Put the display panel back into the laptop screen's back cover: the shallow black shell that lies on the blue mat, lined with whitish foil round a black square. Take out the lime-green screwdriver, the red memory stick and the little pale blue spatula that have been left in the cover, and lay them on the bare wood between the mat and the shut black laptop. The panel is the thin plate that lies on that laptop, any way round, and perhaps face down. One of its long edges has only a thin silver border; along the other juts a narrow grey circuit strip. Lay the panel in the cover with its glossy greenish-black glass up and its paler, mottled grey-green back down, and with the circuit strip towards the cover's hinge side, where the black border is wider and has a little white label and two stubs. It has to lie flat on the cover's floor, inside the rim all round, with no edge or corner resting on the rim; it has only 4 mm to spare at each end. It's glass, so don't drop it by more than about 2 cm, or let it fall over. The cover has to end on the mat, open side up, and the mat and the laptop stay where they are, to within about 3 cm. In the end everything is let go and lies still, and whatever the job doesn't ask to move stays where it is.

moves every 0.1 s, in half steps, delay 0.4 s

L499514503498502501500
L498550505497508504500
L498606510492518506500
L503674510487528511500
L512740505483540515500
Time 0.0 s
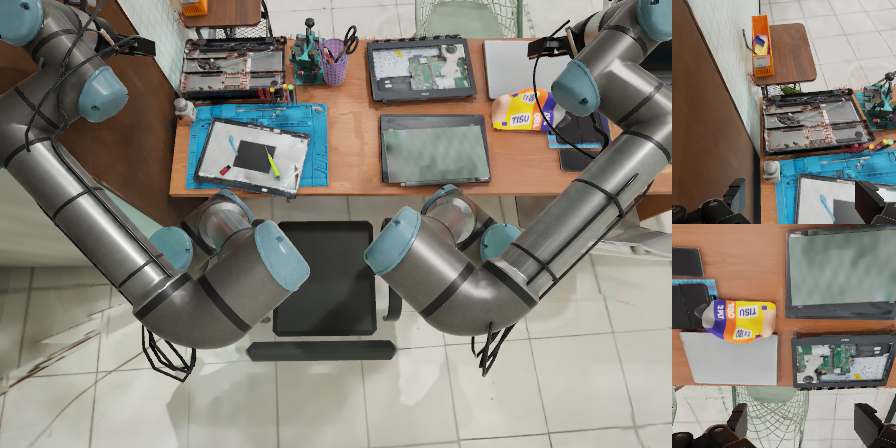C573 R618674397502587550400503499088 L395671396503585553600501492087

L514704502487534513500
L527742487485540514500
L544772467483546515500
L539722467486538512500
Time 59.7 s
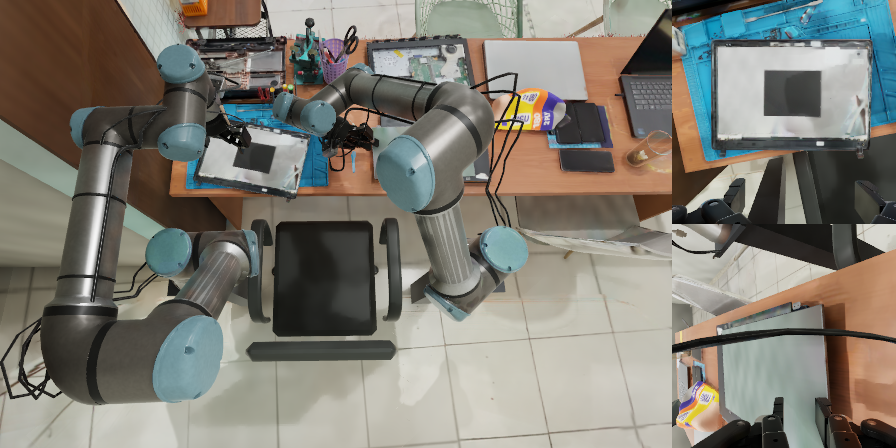C573 R529767391581559499441581501030 L433722365500600500598500480087

hold
hold
hold
hold
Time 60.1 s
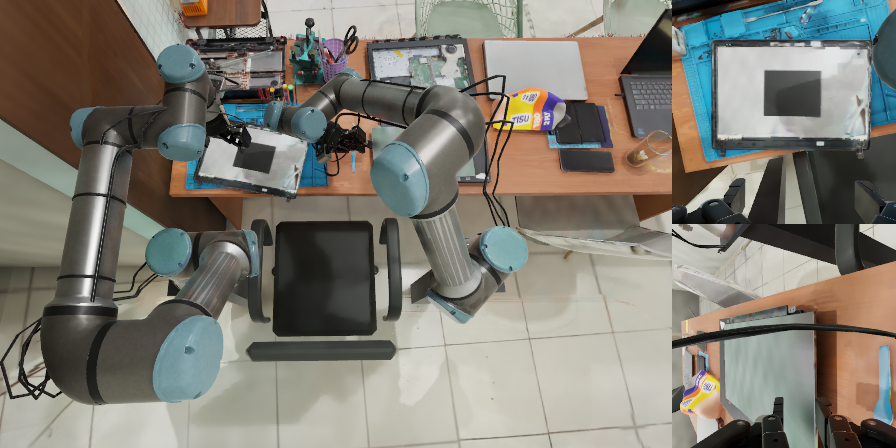C573 R527767390582558502442582499030 L433722365500600500598500480087

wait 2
R508500503498502501500
R527498509500510504500
R555498517501522511500
R591498526504536518500
R624498534507552528500
R657498538512566534500
R683500536516578541500
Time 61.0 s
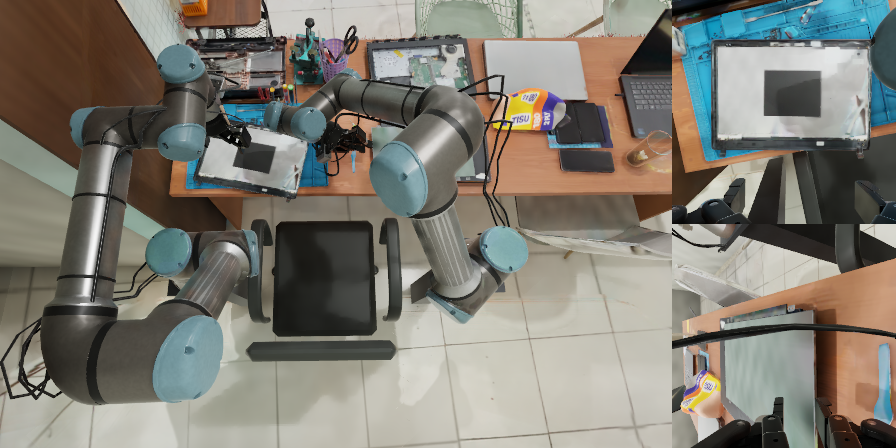C573 R528768391582558500442582500030 L433722365500600500598500480087

R702502529520588546500
R716502520527594549500
R721504509532598551500
R720504498538602550500
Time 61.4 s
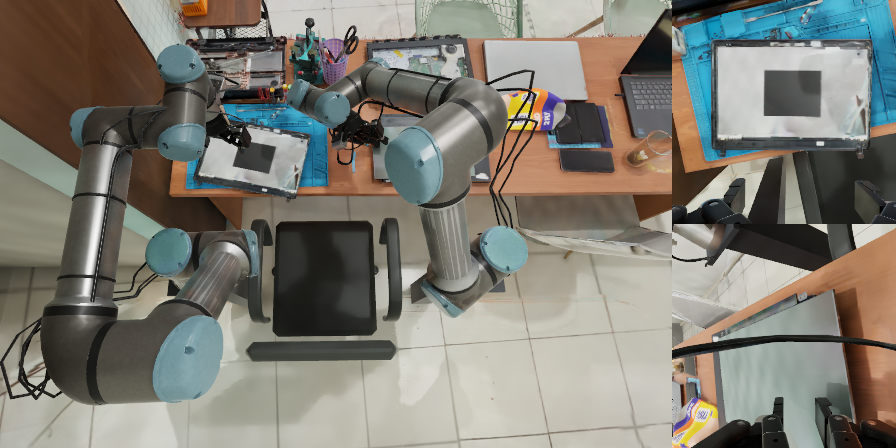C573 R544767395573567485435574517030 L433722365500600500598500480087

R714506490544602548500
R705506481549600545500
R692504474551598539500
R676504468553592534500
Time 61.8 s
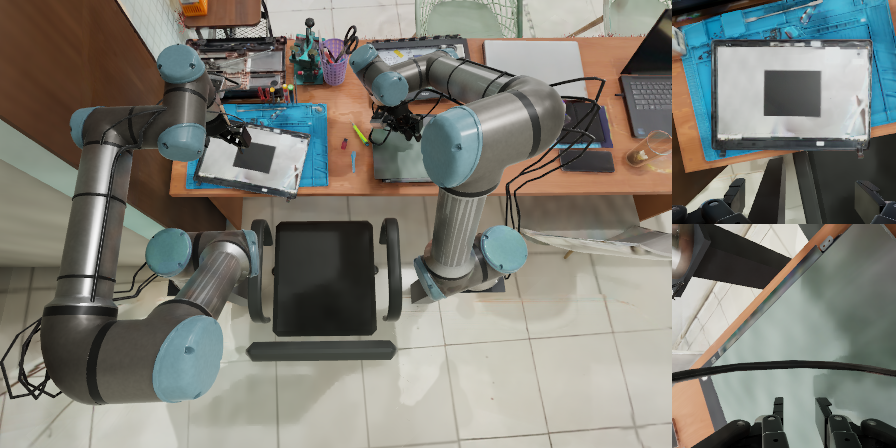C573 R570768398548582469435557550030 L433722365500600500598500480087

R659502466553586530500
R641500466552578523500
R624498467549568518500
R604498471542558513500
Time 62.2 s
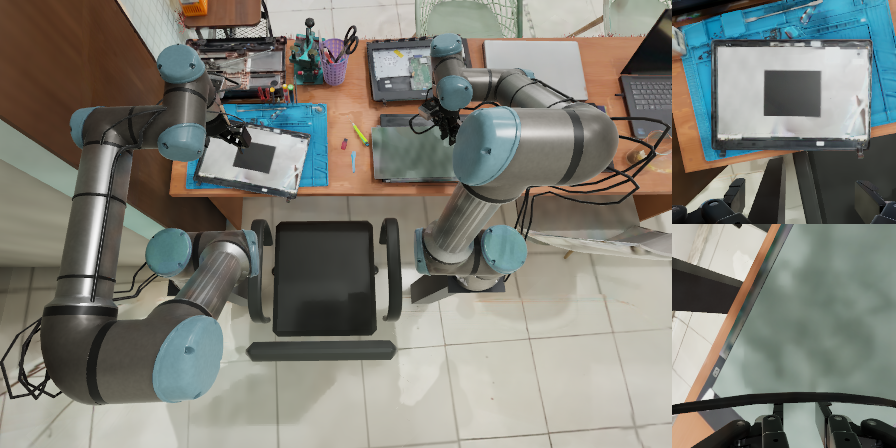C573 R595769395519594472455533583030 L433722365500600500598500480087

R581498475535546507500
R558498482525532505500
R537498488517520503500
R521498492510512502500
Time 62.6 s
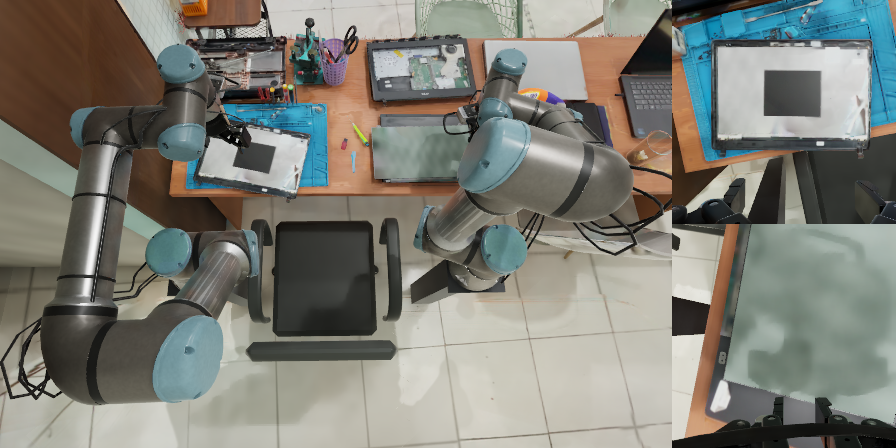C573 R612769391503599489482511598030 L433722365500600500598500480087

R510498497505506502500
R504498498
hold
hold
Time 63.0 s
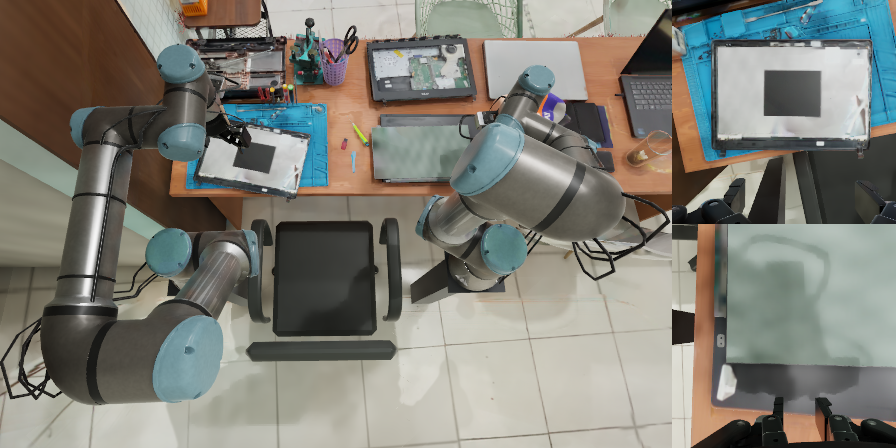C573 R618769389500600498495502600030 L433722365500600500598500480087

hold
hold
hold
hold
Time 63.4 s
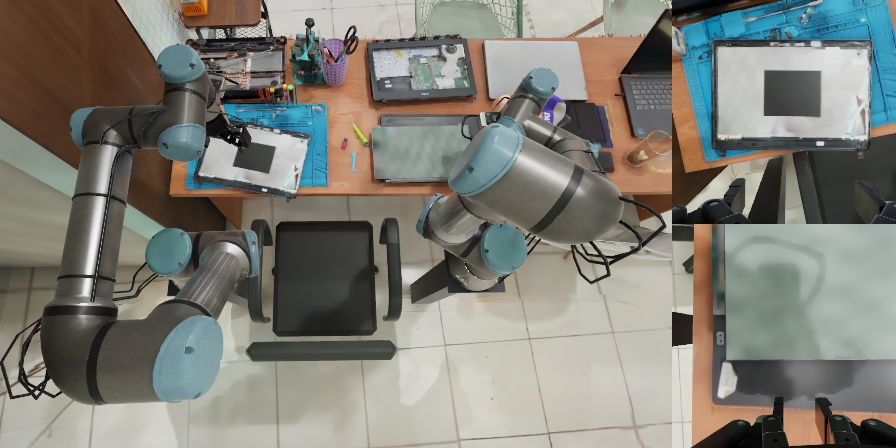C573 R619768389500600499497500600030 L433722365500600500598500480087

hold
R489502501498494496500
R478502500495488494500
R466504499493484490500
R460504500490480489500
R455504500489480487500
R455504500489478487500
R453504501488478488500
R453504501488478488500
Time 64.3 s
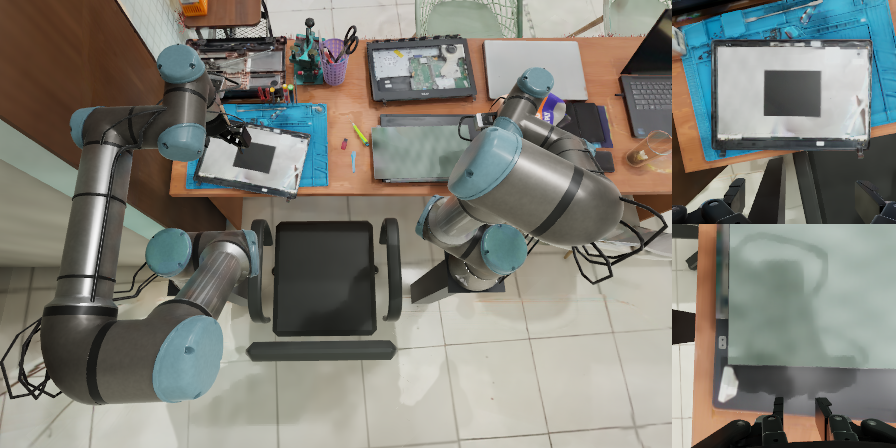C573 R616769389502600498492502600030 L433722365500600500598500480087

R453504501488478488500
R453504501489478487500
R453504499489478487500
R453504499489478487500
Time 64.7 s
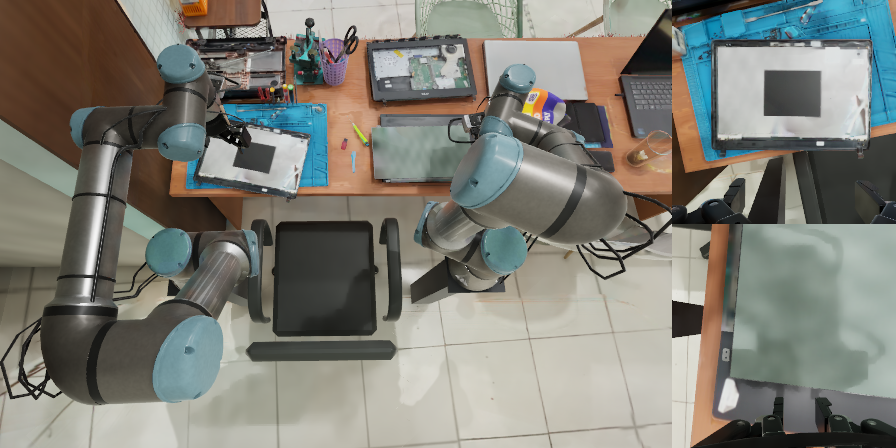C573 R610769389507600494483507598030 L433722365500600500598500480087

R453504499488478486500
R453504501488478486500
R453502501488478486500
R453502501488478488500
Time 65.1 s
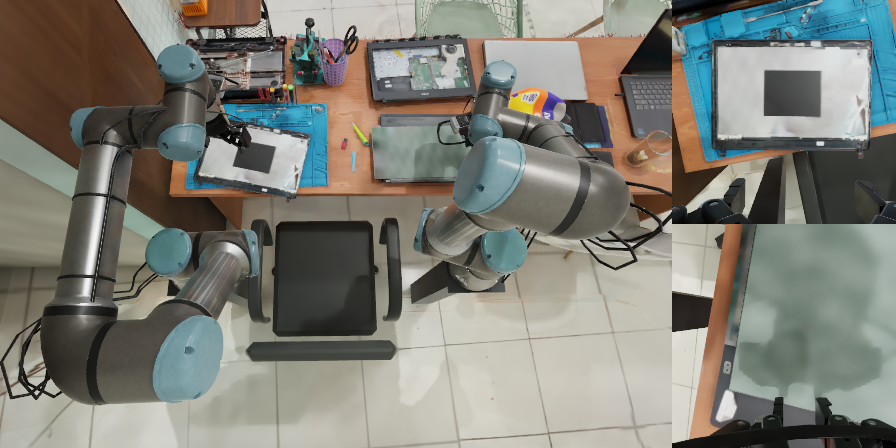C573 R605770389513599490474513596030 L433722365500600500598500480087

R452502502488478488500
R452504502488478488500
R452504502489478487500
R453504501489478487500
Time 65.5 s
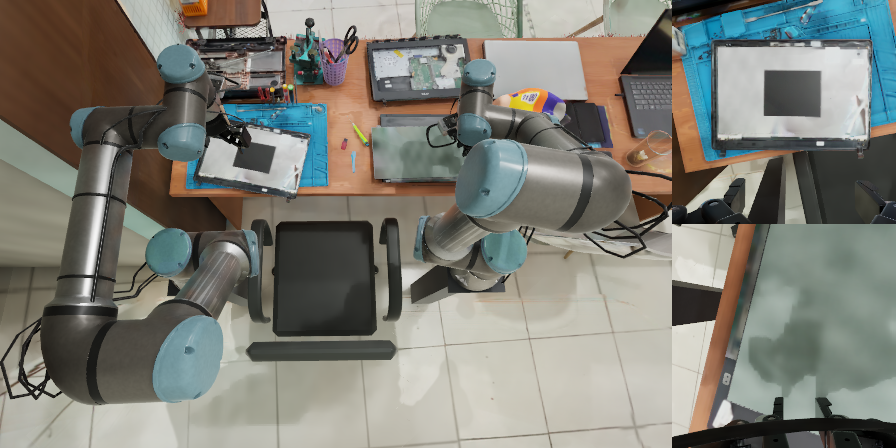C573 R599770389520597487466519592030 L433722365500600500598500480087

R453504501489478487500
R453504501489478487500
R453504501489478487500
R452502502489478487500
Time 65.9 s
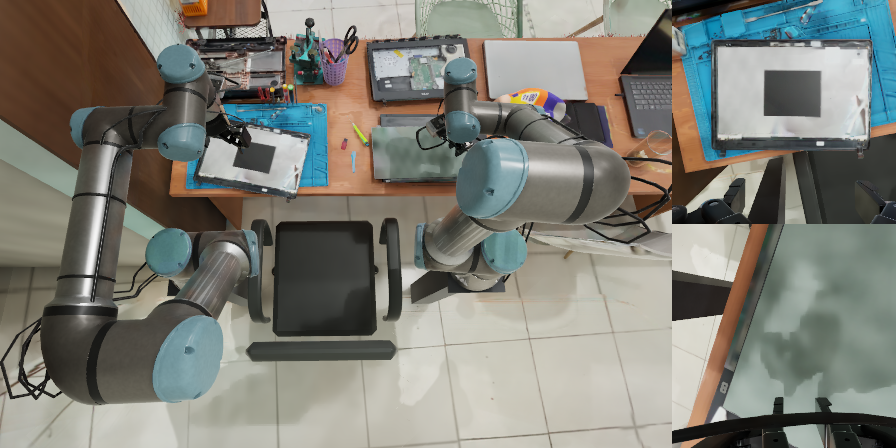C573 R593770389525595484459525588030 L433722365500600500598500480087

R452502502489478487500
R451502500487478487500
R451504500487478487500
R451504500487478487500
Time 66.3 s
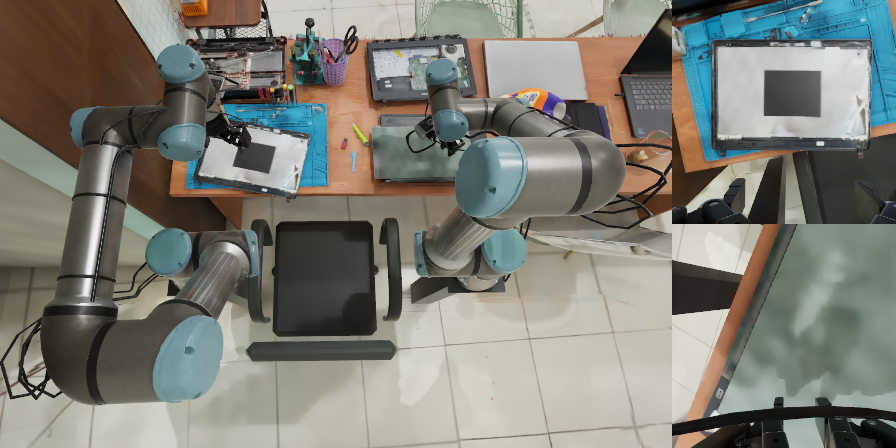C573 R588771389532593483453531582030 L433722365500600500598500480087

R453504501489478487500
R453504501489478487500
R453504501489478487500
R452502502489478487500
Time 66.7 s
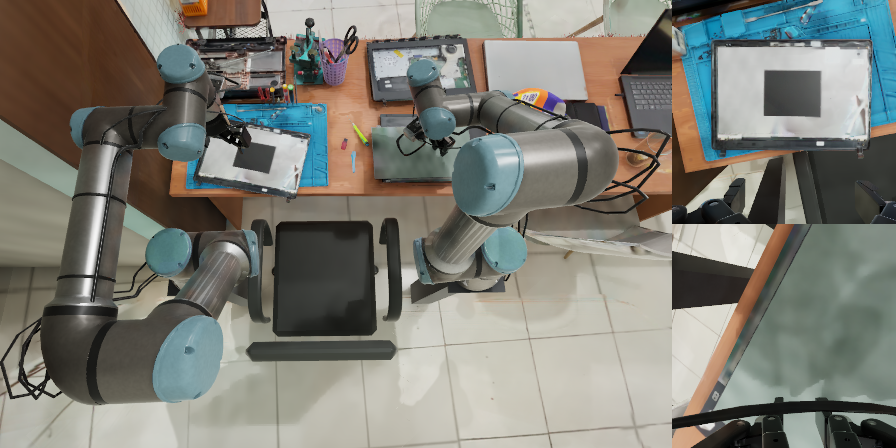C573 R582771389538591481447538576030 L433722365500600500598500480087

R452502502489478487500
R452502502489478487500
R452504502489478487500
R452504502489478487500
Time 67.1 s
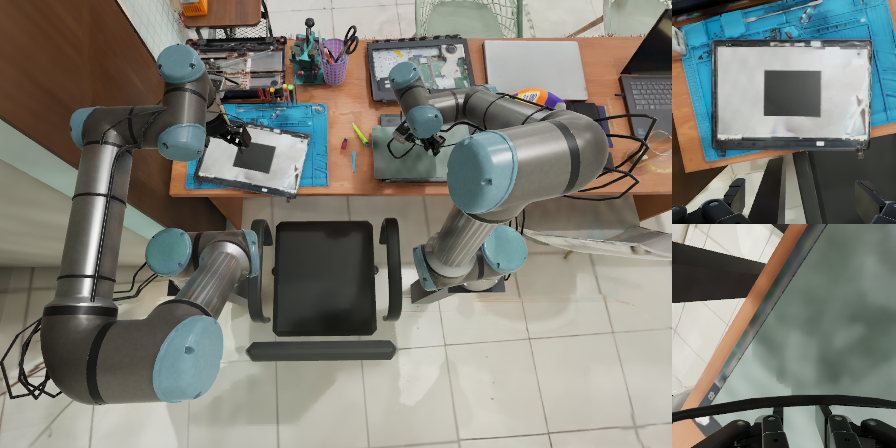C573 R576772389544588481442544569030 L433722365500600500598500480087

R452504502489478487500
R452504502489478487500
R452504502488478486500
R454504503489478487500
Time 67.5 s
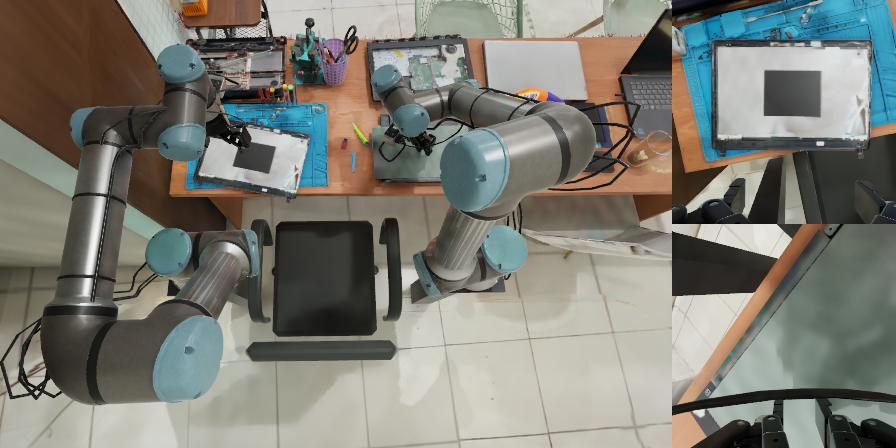C573 R570772389550585482439550561030 L433722365500600500598500480087

R465502502490482489500
R465502502491484491500
R468502503491484491500
R470502502492486493500
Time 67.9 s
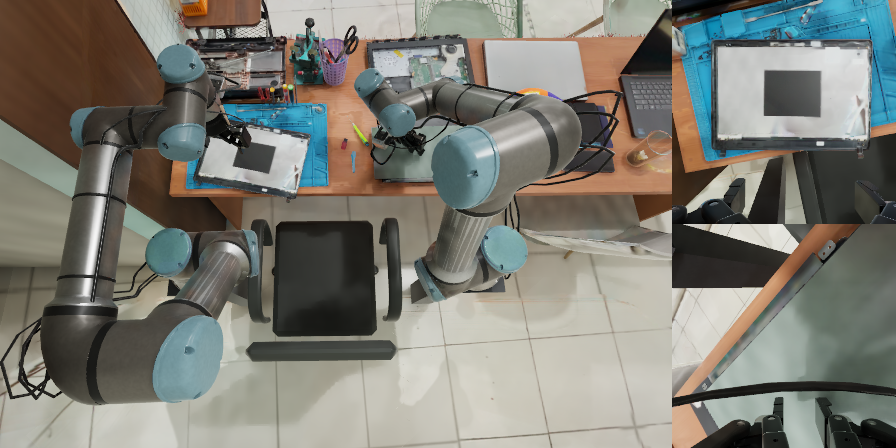C573 R564772389556581483436556553030 L433722365500600500598500480087

R470502502494486492500
R471502501494486492500
R474502502494488492500
R476502501495488494500
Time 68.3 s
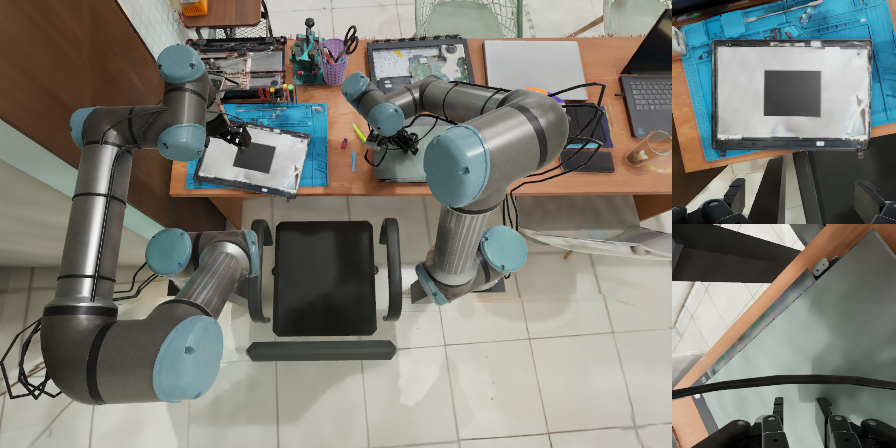C573 R560772389560578484435560547030 L433722365500600500598500480087

R478502500495490494500
R478504500495490494500
R480504501496492496500
R482504500496492496500
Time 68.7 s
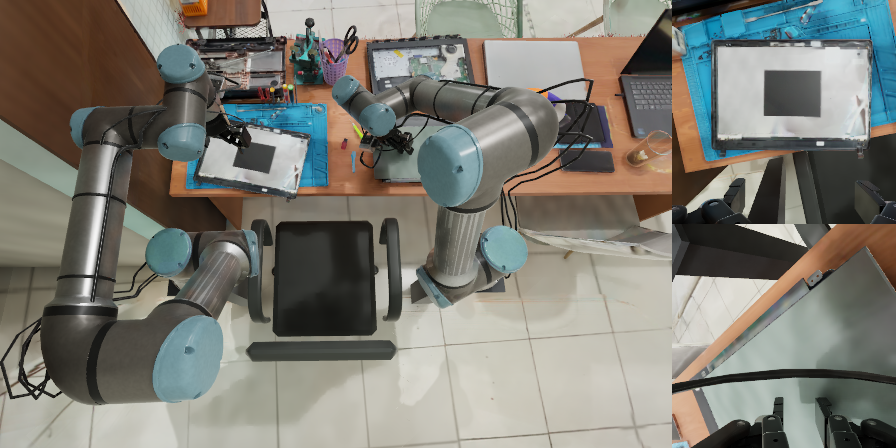C573 R557772389563576485434563542030 L433722365500600500598500480087

R482504500496494496500
R500500500500500500500
hold
hold
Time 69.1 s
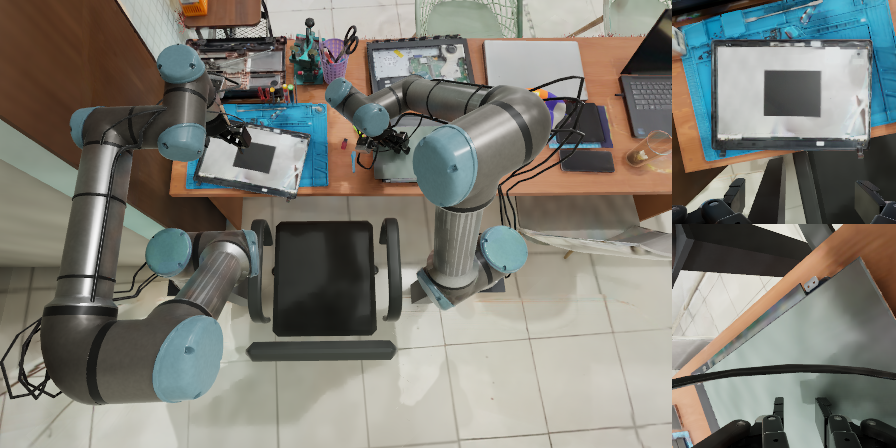C573 R555772390566574486434565538030 L433722365500600500598500480087

hold
hold
hold
hold
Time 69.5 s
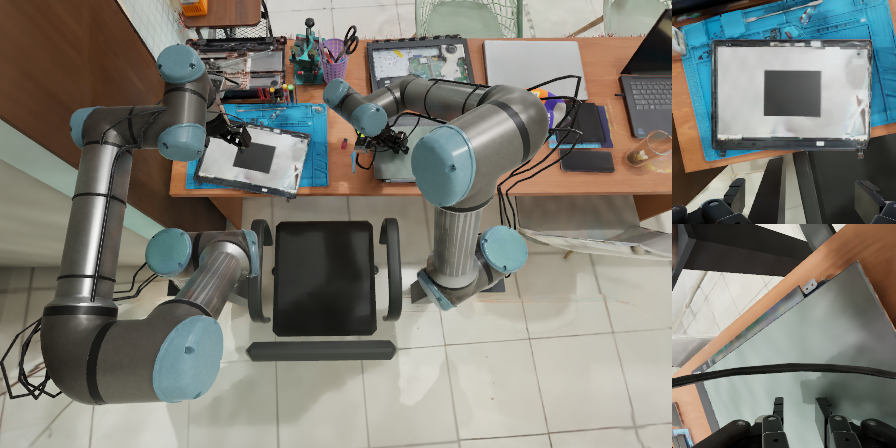C573 R554772389566574486434565538030 L433722365500600500598500480087

hold
R497488499
R496478500
R488468499499498498500
R483462502499496498500
R471468501496492496500
R465476502495488494500
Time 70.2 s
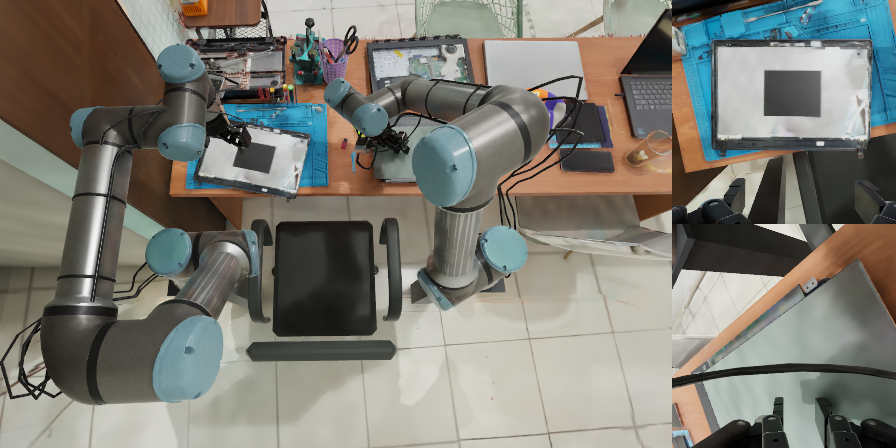C573 R555772389566574486434565538030 L433722365500600500598500480087

R458484501493484490500
R455492500490482489500
R453496501490480489500
R453498501490478489500
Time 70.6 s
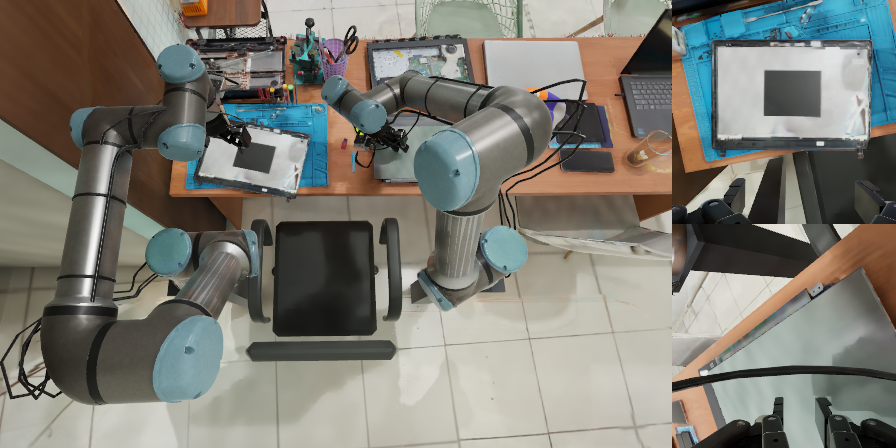C573 R553768389566573487434566536030 L433722365500600500598500480087

R452500502490478489500
R452500502490478489500
R452500502490478489500
R452500502490480489500
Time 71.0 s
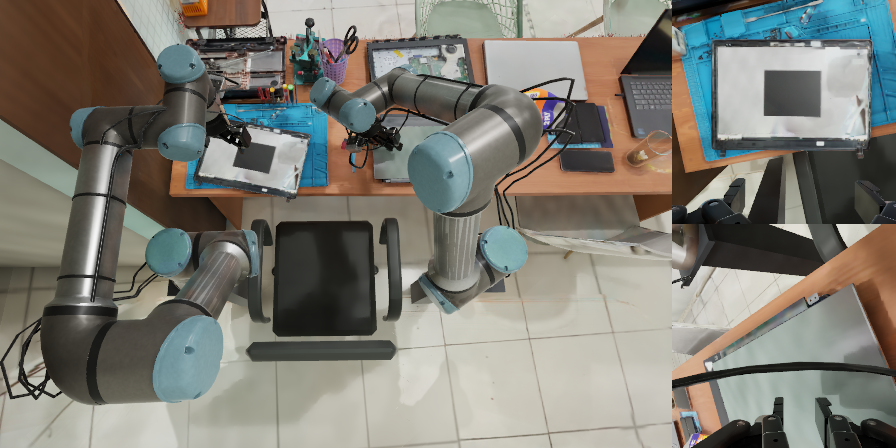C573 R547767389570570489435570529030 L433722365500600500598500480087

R462500501491484491500
R464500500492486493500
R467500501494486492500
R469500500494486492500
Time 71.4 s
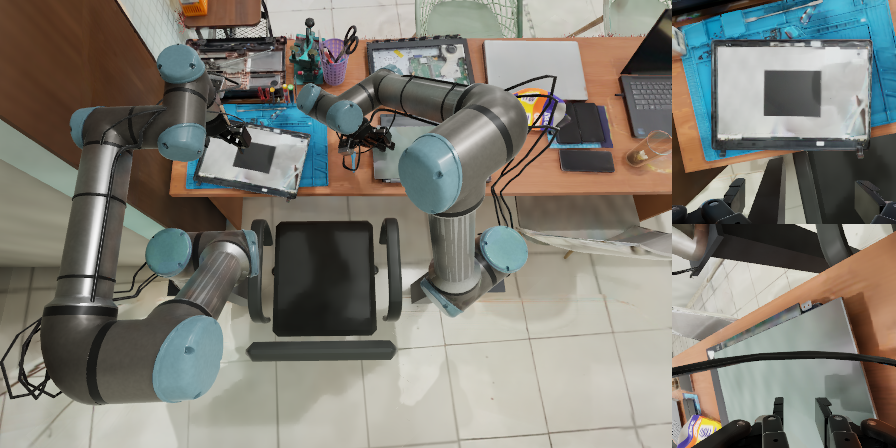C573 R542767389574567493435574520030 L433722365500600500598500480087

R469500500494486492500
R471500501494488492500
R471502501495488494500
R476502501495490494500
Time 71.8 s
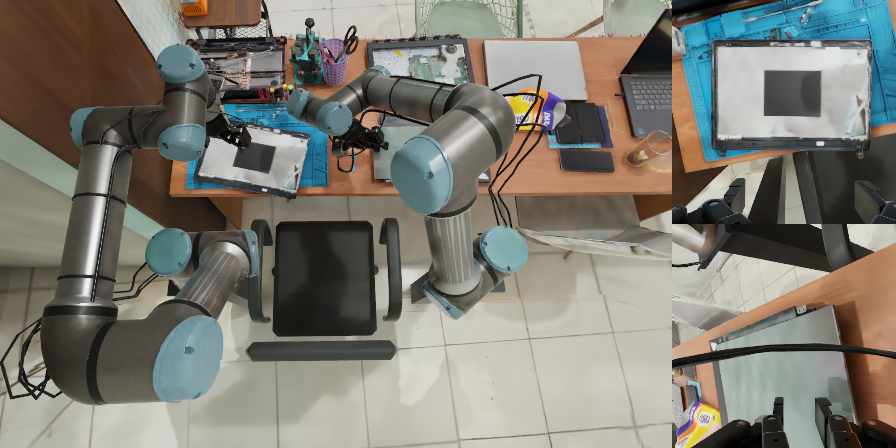C573 R538767389576564495437576514030 L433722365500600500598500480087

R476502501496490496500
R479500502496490496500
R480500501496492496500
R482500500496492496500
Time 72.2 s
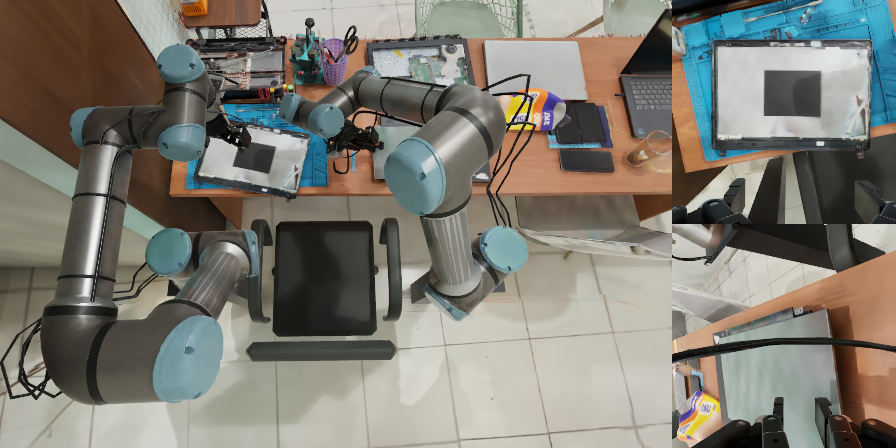C573 R534767389578562497438578509030 L433722365500600500598500480087

R483500502496492496500
R485500501498494496500
R487500500498494496500
R489500501498494496500
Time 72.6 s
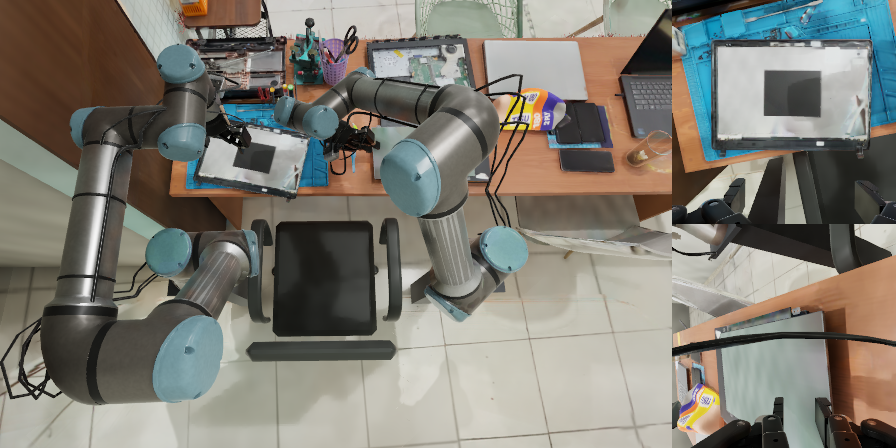C573 R532767389579561499439579505030 L433722365500600500598500480087

R489502501
R489502501
R489502501498496496500
R489500501
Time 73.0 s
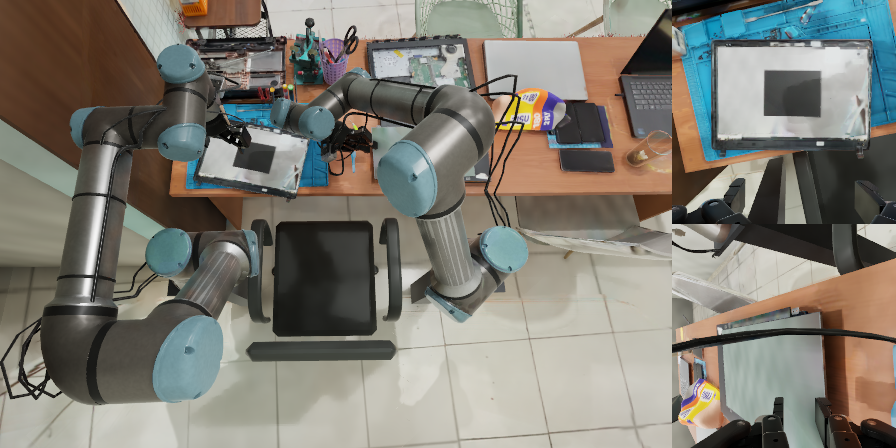C573 R530767389580560500440580503030 L433722365500600500598500480087

R489500501498496496500
R491500500
R491500500497496499500
R491500500497496499500
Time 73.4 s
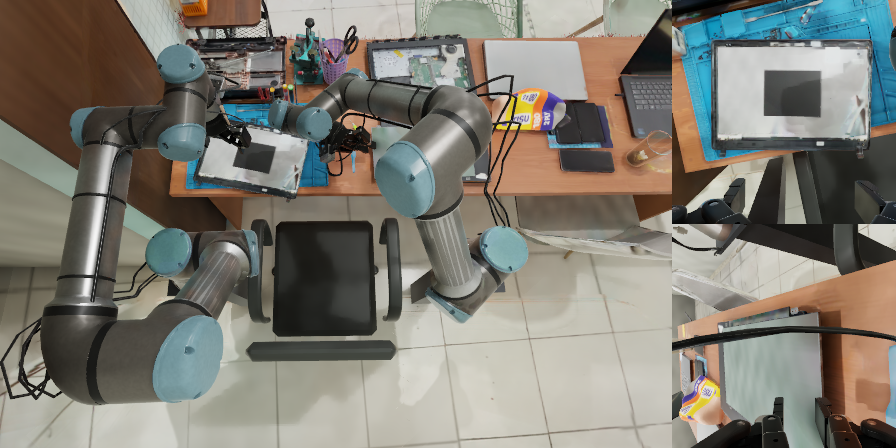C573 R529767389581559501441581502030 L433722365500600500598500480087

R489502501497494499500
R489502501498494496500
R491502500
R494500501
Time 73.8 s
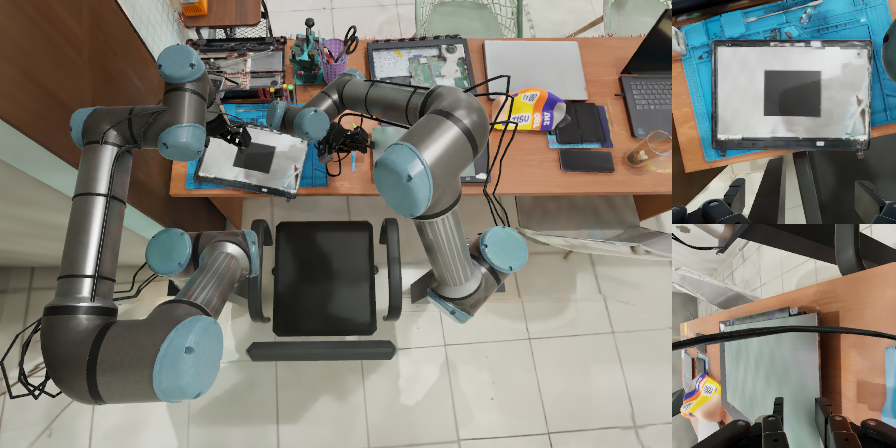C573 R528767389581558502442581500030 L433722365500600500598500480087

R496500500
hold
hold
hold
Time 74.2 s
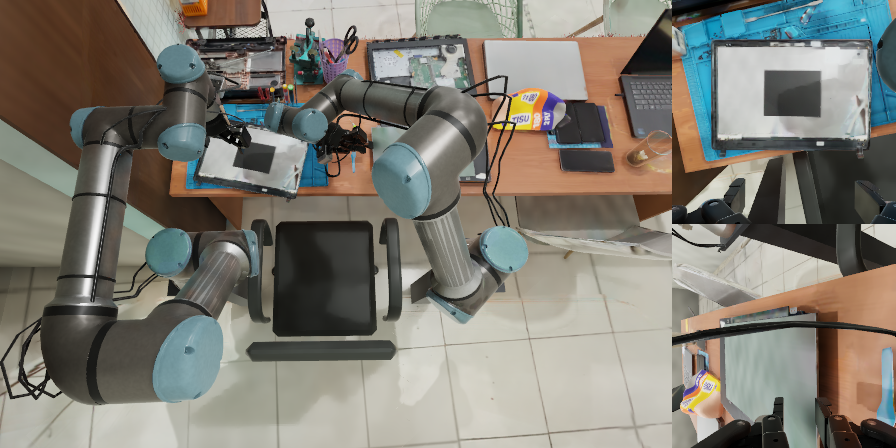C573 R527767389582558503442582499030 L433722365500600500598500480087

hold
hold
hold
hold
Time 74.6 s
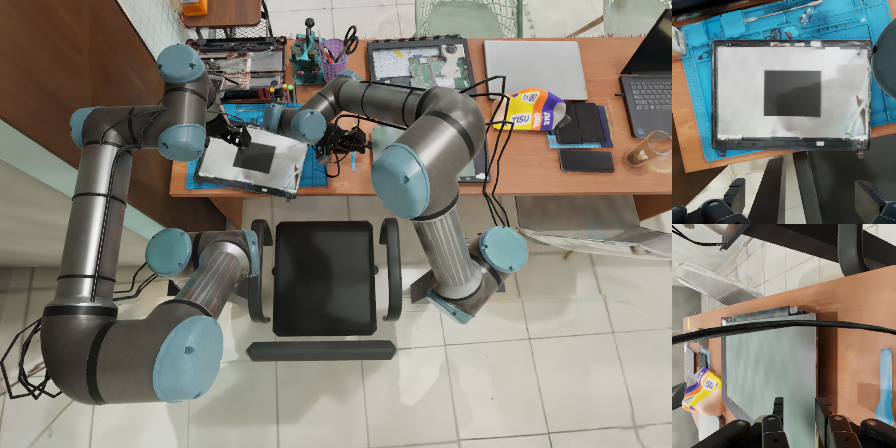C573 R527767389582557503443582498030 L433722365500600500598500480087

R505510502
R512520501
R516528501
R521536501
R523536502
R526536503
R528532502
R530528501
R530522501
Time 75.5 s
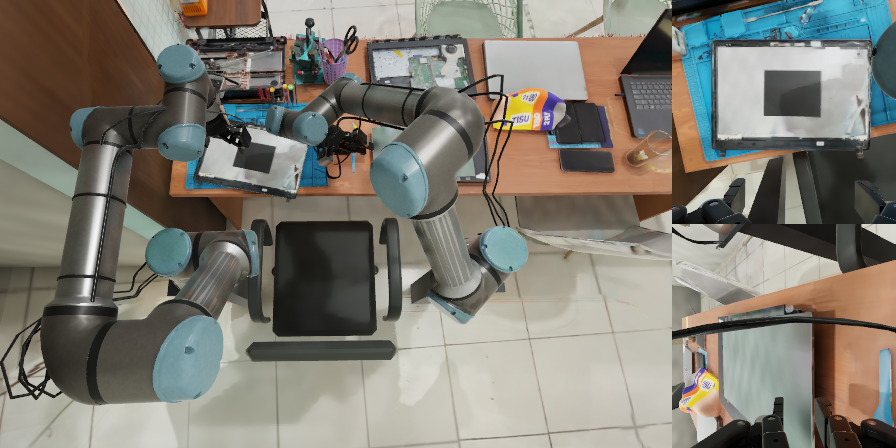C573 R529770389582557503443582498030 L433722365500600500598500480087

R531520500
R532516502
R532514502
R530512503
